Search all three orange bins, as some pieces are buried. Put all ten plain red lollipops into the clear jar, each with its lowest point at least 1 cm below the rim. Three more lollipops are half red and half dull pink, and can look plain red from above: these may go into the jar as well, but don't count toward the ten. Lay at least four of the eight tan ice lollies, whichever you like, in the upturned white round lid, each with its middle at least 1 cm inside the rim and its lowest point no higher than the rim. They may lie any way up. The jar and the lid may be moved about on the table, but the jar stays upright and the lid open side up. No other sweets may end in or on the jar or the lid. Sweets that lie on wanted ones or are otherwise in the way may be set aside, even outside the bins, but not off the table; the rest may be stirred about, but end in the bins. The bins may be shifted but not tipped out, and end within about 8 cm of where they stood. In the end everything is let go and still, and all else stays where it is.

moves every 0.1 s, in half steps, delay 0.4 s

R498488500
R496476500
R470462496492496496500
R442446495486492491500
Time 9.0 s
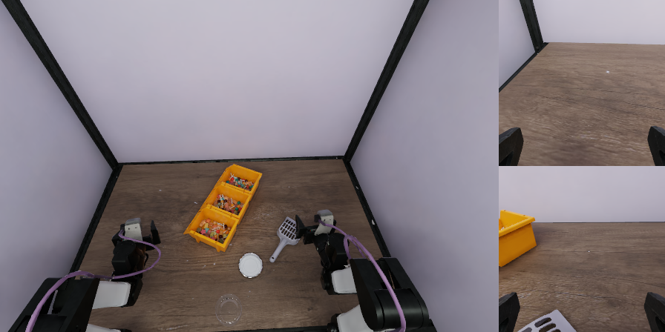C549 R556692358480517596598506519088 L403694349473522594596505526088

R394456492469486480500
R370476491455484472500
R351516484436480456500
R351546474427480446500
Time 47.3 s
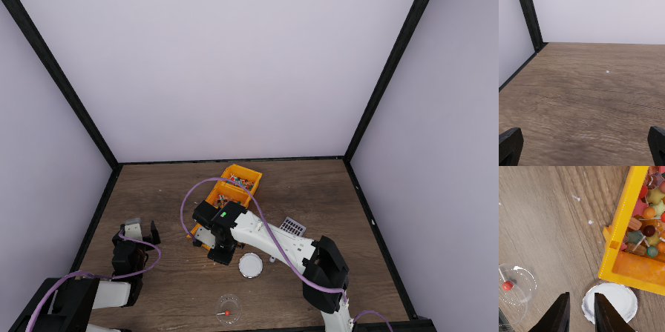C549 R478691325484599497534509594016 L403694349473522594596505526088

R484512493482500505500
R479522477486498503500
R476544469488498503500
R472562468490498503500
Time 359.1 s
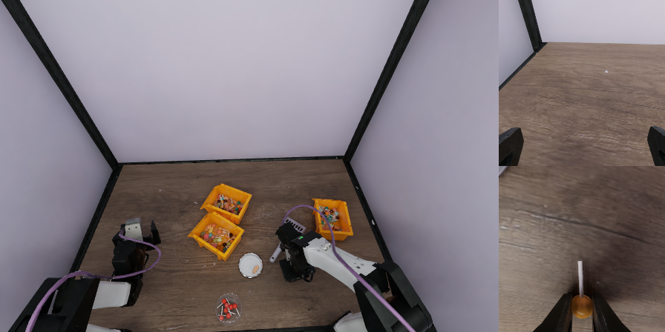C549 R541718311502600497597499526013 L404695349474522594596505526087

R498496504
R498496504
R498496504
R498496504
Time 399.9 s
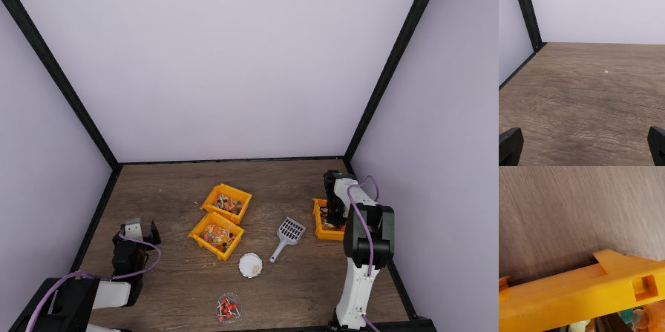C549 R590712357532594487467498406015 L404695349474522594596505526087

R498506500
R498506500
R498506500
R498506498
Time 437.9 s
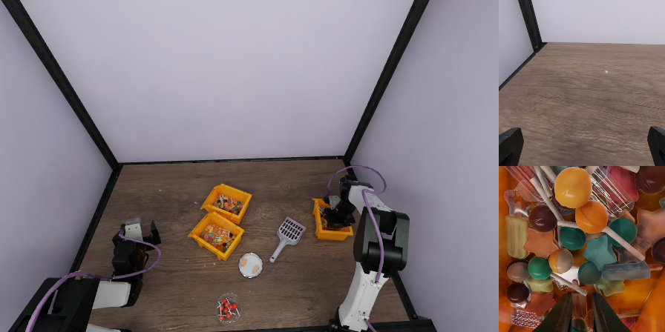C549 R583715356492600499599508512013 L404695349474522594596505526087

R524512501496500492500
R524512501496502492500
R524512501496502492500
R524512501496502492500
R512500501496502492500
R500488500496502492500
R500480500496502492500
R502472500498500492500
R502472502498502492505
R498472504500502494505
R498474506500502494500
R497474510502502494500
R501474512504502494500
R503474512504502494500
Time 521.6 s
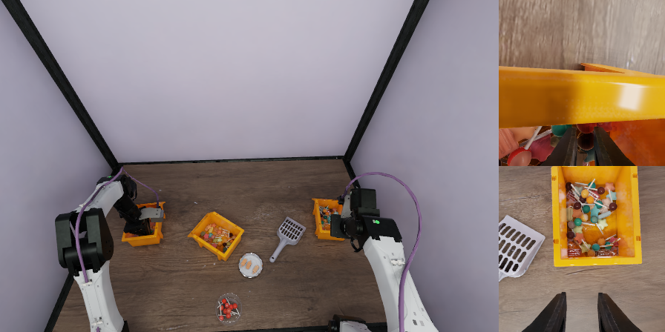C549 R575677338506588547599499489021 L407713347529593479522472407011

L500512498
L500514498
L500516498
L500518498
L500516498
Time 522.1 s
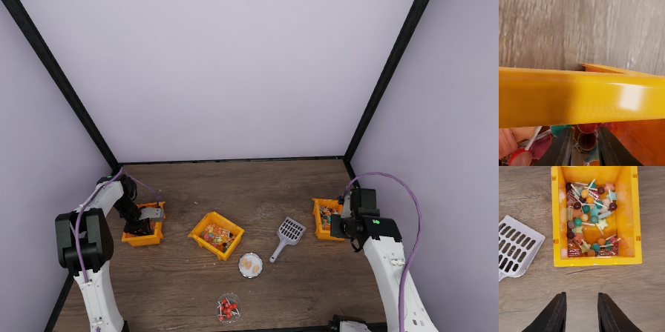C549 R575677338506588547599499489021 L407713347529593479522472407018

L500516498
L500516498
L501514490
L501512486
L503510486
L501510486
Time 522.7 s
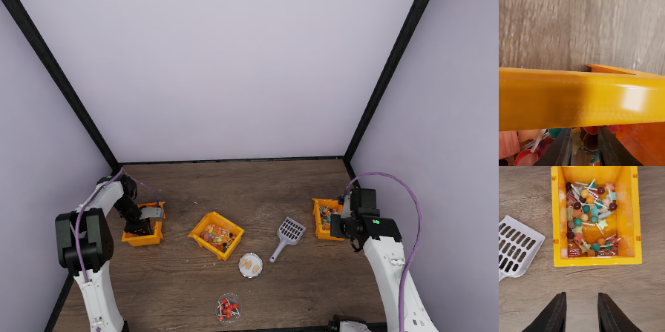C549 R575677338506588547599499489021 L406714348529594481522474406018

L501510486
L501508486
L501508486
L501510486
L501508486
L501508486
L501510486
L501510486
L501510486
L501508486
L501508486
L500490494
L500472500
L496458494
L495446490
L497456484
L497464484
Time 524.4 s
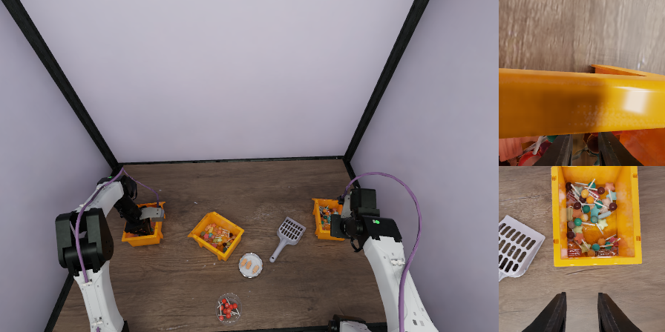C549 R575677338506588547599499489021 L406714348529594481522474406018

L495470490
L494470494
L494472496
L494472498
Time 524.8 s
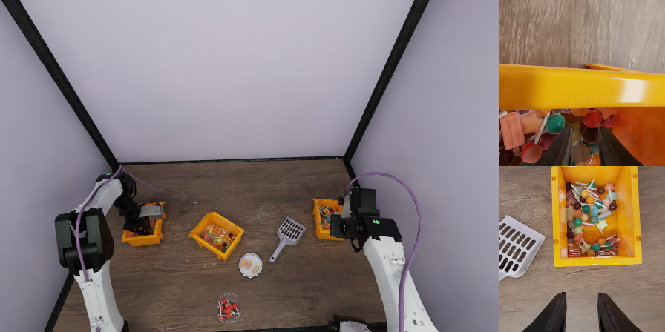C549 R575677338506588547599499489021 L407711348529593479522472407018

L494472498
L492472498
L492472498
L494472498
L494472498
L492472498
L492472498
L492472498
L494472498
L494472498
L494474498
L494476498
L494476500
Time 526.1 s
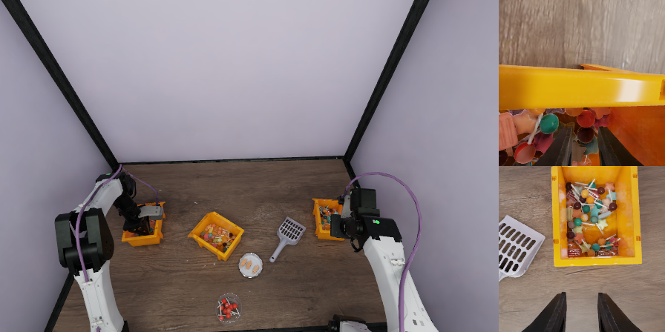C549 R575677338506588547599499489021 L407710347529593478522471407018

L494476500
L494476500
L494478500
L494478500
L494478500
L494480500
L494480500
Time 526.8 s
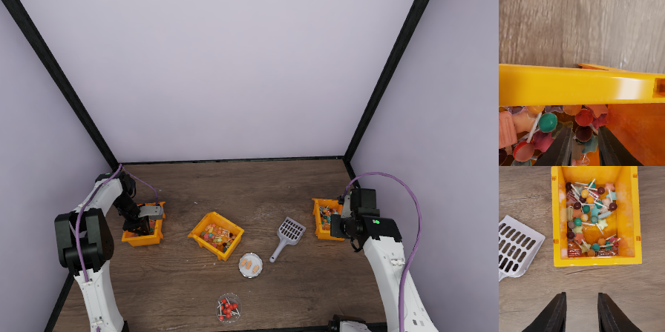C549 R575677338506588547599499489021 L407710347529593477522470407018

L496488500508508500505
L498496498510516501505
L500502496514522501500
L500506496514522501500
L500508496518530501500
L498506500522538499500
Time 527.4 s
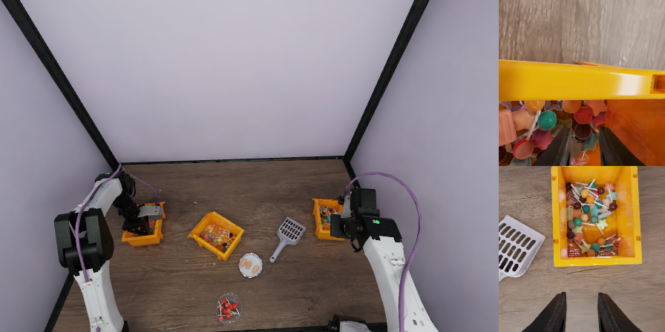C549 R575677338506588547599499489021 L406710347529593477520471407022

L500506500520532501500
L500504504516524501500
L500502506512514503500
L500500506510510503500
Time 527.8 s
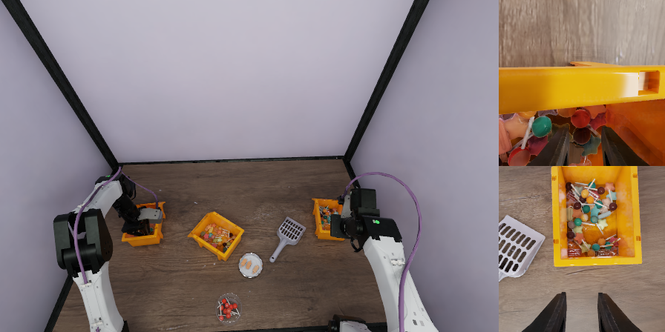C549 R575677338506588547599499489021 L406712345528593478510475404022

L502498500506508502500
L502496500506506502500
L502494498504506502500
L502494498504504502500
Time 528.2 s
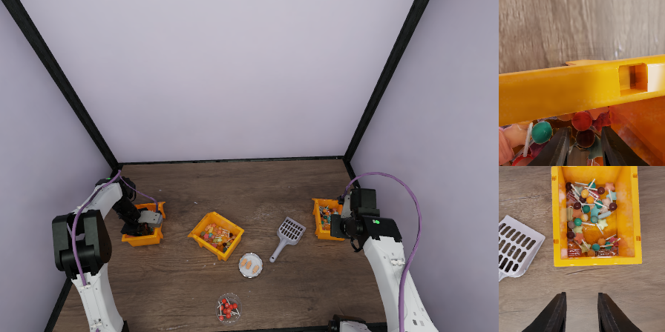C549 R575677338506588547599499489021 L406713346527594481502479402022

L502494498504504502500
L502494498504504502500
L502494498504504502500
L502494498504504502500
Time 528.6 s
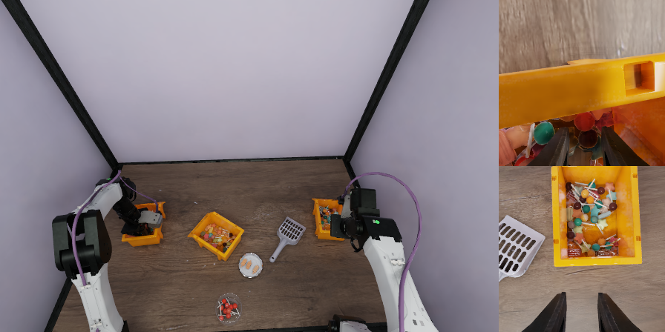C549 R575677338506588547599499489021 L406714346527594481502480402022

L502494498504504502500
L502494498504504502500
L502494498
L502494500
L502498502
L502500500
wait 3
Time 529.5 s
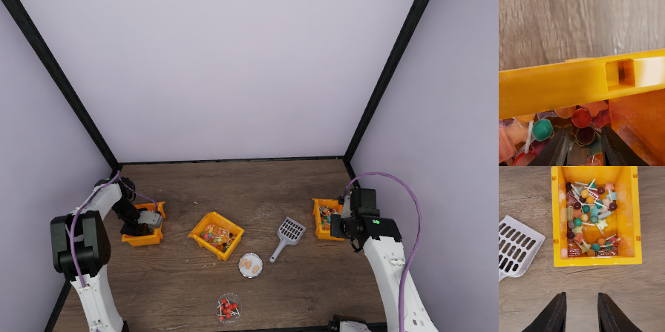C549 R575677338506588547599499489021 L406712346526595483501482402022

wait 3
L504504500
L508506502
L508508502
L506510502
L504512502
L502514500
L502516500
L502518500
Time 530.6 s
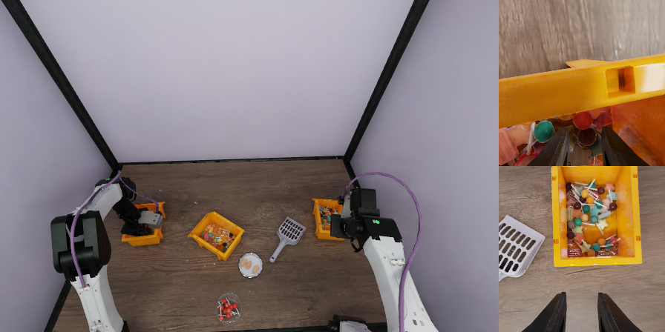C549 R575677338506588547599499489021 L406713346526595483500482402022

L500518502
L500518502
L500516502
L500514500
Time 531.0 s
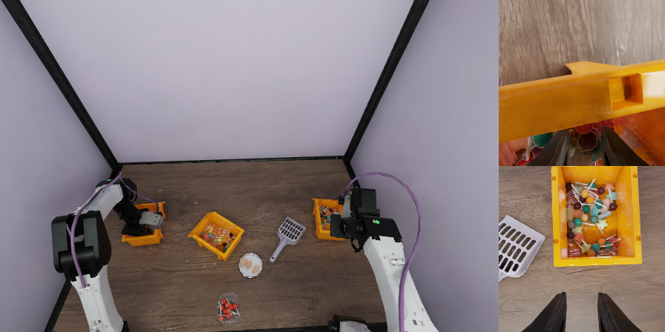C549 R575677338506588547599499489021 L406714345526595483500482402022

L500512500
L500512500
L500512500
L502512500
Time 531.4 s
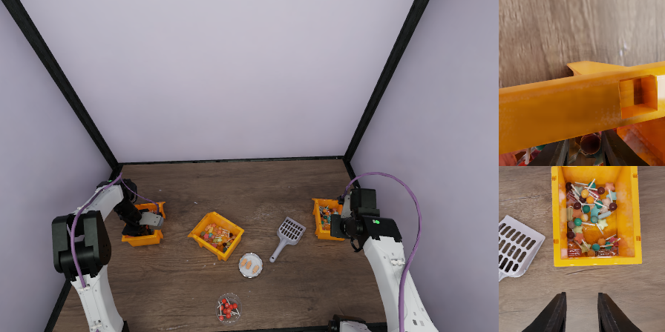C549 R575677338506588547599499489021 L406715346525595484500483401022

L502512498
L502512498
L500512498
L500512498
L502510498
L502512498
L502510498
L502512498
L502512498
L500512498
L500510498
L502510498
L502512498
L502512498
L502510498
L500510498
L500510498
L502510498
L502512498
L500516498496498502500
L500520498
L500522498
L498520498
L500518498
L500516498494498502500
L500516498494498502500
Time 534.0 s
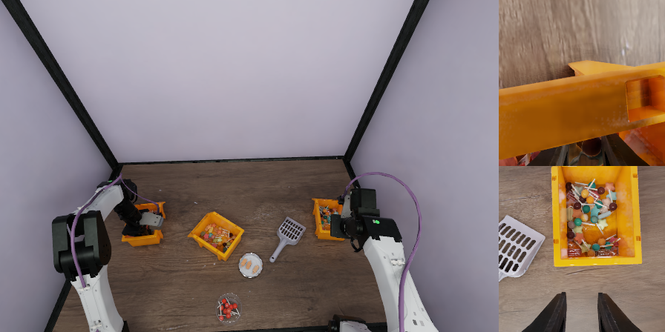C549 R575677338506588547599499489021 L406715346525595484500484401022

L500516498494498502500
L500516498494498500500
L500516498494498500500
L500516498
L500516498494498500500
L500516498
L500516498
L500516498494498500500
L500516498
L500514498
L500514498496498500495
L500514498496498500495
L500514500498498500494
L500514502498500500494
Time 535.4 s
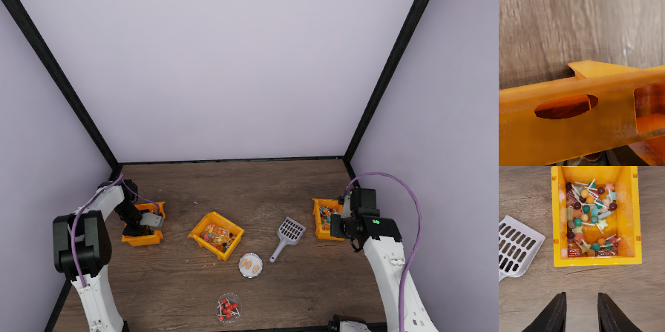C549 R575677338506588547599499489021 L406716346525595483499483401022

L500514504498500500494
L500514504500500500494
L500514502500500500495
L500514502500500500495
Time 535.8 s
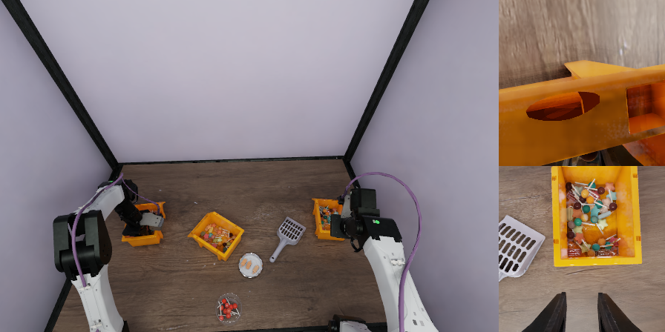C549 R575677338506588547599499489021 L406716345525595482500482402016

L500514502500500500495
L500514502500500500507
L500514502
L500514502
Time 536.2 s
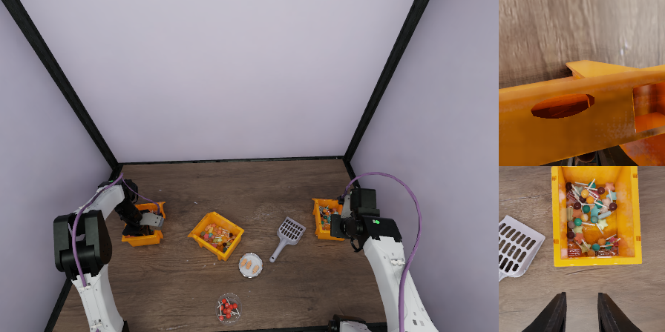C549 R575677338506588547599499489021 L406716345525595482500481402013

L500514502
L500514502
L500514502
L500514502
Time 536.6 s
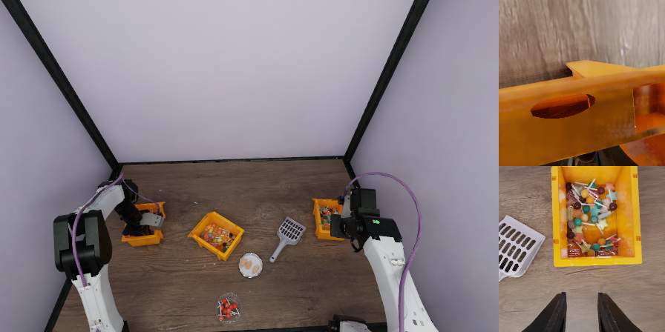C549 R575677338506588547599499489021 L406716346525595482500481402013

L500514502
L500506502
L500498502
L500478506
L500456508502500498500
L497426514506500498500
L493400514510500499500
L489380513516500499500
L485364509522500499500
L482366505524500499500
L480370503526500499500
L484398497520502499500
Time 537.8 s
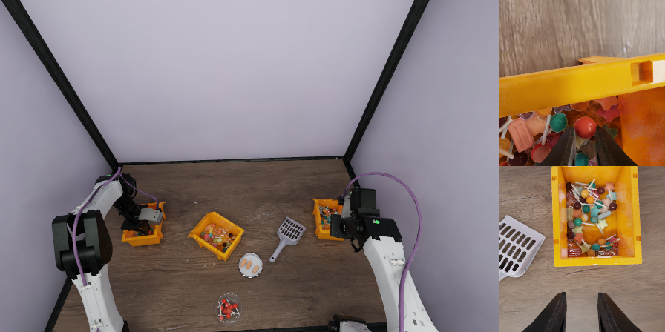C549 R575677338506588547599499489021 L405708349524596485500484401013

L492426494514502499500
L498448492510502497500
L498456492510502497500
L498458496512502497500
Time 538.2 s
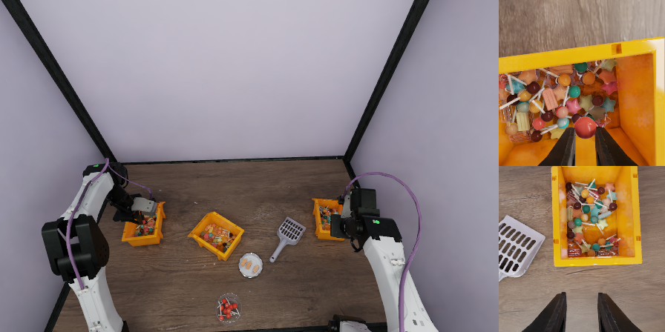C549 R575677338506588547599499489021 L403694352523597493501493400013

L498458498512502499500
L498458498512502499500
L498458498512500499500
L498458498512500499500
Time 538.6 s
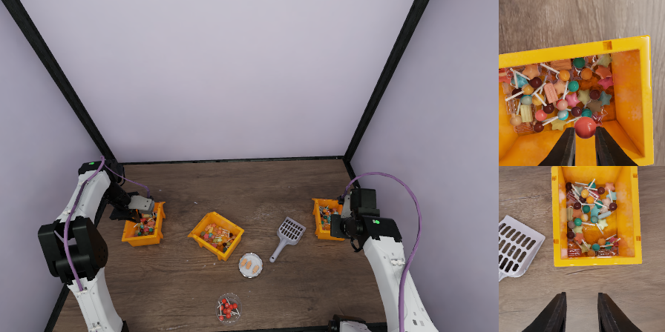C549 R575677338506588547599499489021 L403693351523597492501492400013

L498458498512502499500
L498458498512502499500
L498458498512500499500
L498458498512500499500
L498458498512500499500
L498458498512500499500
L498458498512502497500
L498460498510502499500
L498470498508500496500
L500484500
L500490502
L502490502
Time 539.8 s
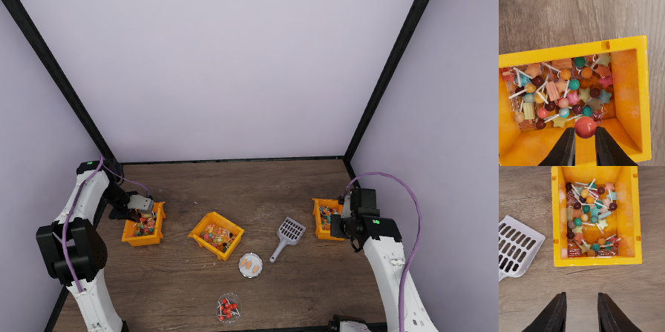C549 R575677338506588547599499489021 L402690351522597495500495400013

L502490502
L502490502
L502490500
L502490502
L502490500
L500490500
L500490500
L500490500
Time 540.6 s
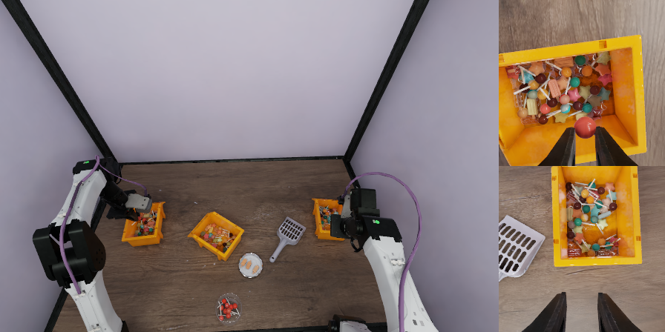C549 R575677338506588547599499489021 L402689351523597496501496400013

L515490491504504500500
L527490479504508500500
L561494453506516502500
L590500435508522504500
L623504419512532509500
L637504415515538511500
L635508413517542513500
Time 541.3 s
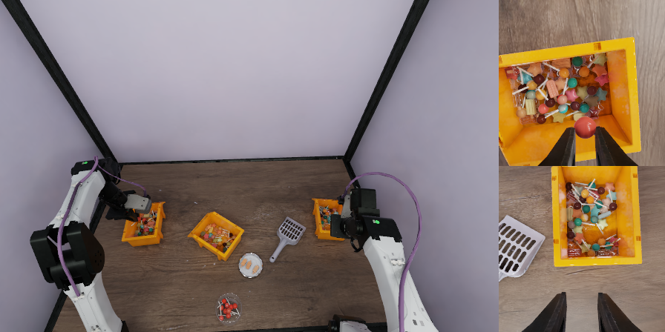C549 R575677338506588547599499489021 L404688348523597496500496400013

L631512413517544515500
L627518413515548515500
L627520413515552515500
L627520413515556515500
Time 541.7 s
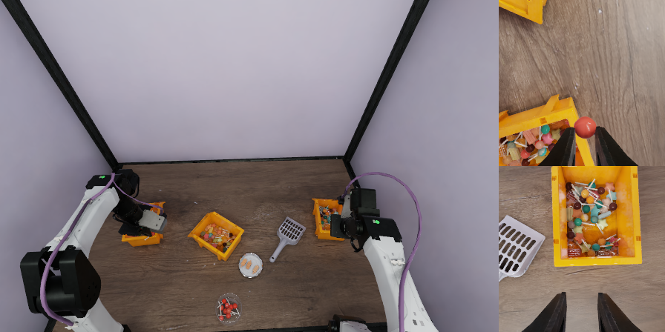C549 R575677338506588547599499489021 L426686331520598496477501403013

L627520413515558517500
L623520415513552517500
L621524414513546515500
L615528420509528513500
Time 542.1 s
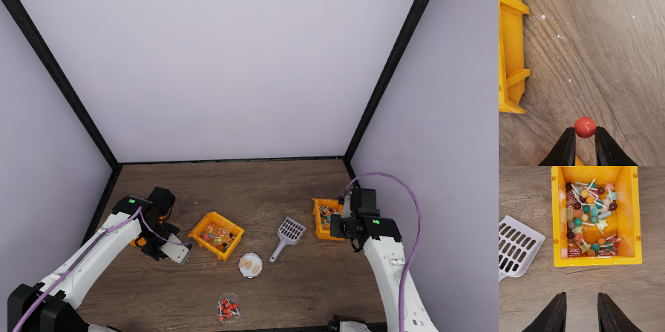C549 R575677338506588547599499489021 L448686314515599498447506416013

L612532426507516510500
L606538438506500508500
L603534450508492506500
L584526469508488502500
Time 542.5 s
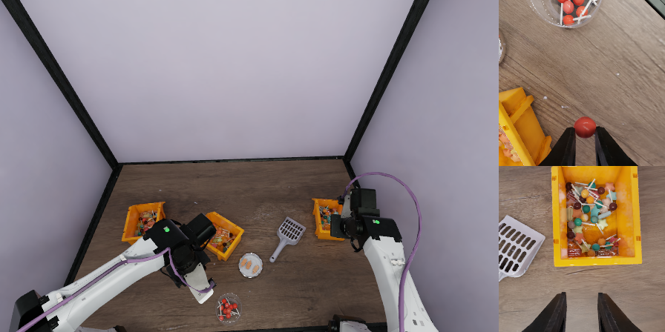C549 R575677338506588547599499489021 L468686297510599499422507438013

L567520482508486500500
L544516498508486498500
L528514510506488500500
L521514513506492500500
